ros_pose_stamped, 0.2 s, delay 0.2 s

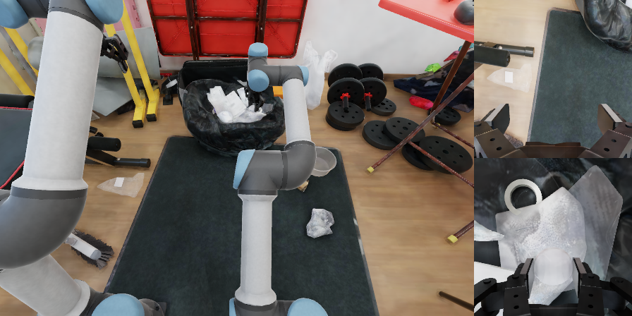R 868 -126 244, 9 0 -100, -79 -61 -8, 36. L 548 315 603, 17 -2 -98, 7 -100 3, 85. Camera -55 -60 953, 64 1 -77, 2 -100 1
right_pose: {position: {x: 0.8676, y: -0.1258, z: 0.2435}, orientation: {x: -0.896, y: 0.441, z: -0.042, w: 0.022}}
right_gripper: {position: 0.0363}
left_pose: {position: {x: 0.5482, y: 0.3151, z: 0.6031}, orientation: {x: 0.995, y: 0.037, z: 0.087, w: 0.013}}
left_gripper: {position: 0.0848}

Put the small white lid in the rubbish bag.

right_pose: {position: {x: 0.8669, y: -0.0811, z: 0.2325}, orientation: {x: -0.918, y: 0.393, z: -0.045, w: 0.024}}
right_gripper: {position: 0.0223}
left_pose: {position: {x: 0.5483, y: 0.3150, z: 0.6031}, orientation: {x: 0.995, y: 0.038, z: 0.087, w: 0.013}}
left_gripper: {position: 0.0850}
